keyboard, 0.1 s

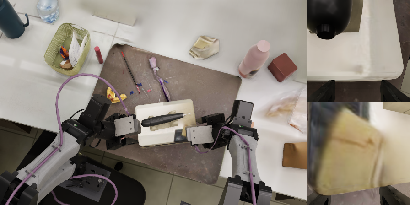R 156 1137 265, -50 80 32, -12 -43 89, 48. L -58 1133 241, 75 66 2, 11 -11 -99, 44. Camera 1208, 1 96 29, 100 -1 0

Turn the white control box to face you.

R> a1 r1 s4 e1 j1 L> f2 e1 x1
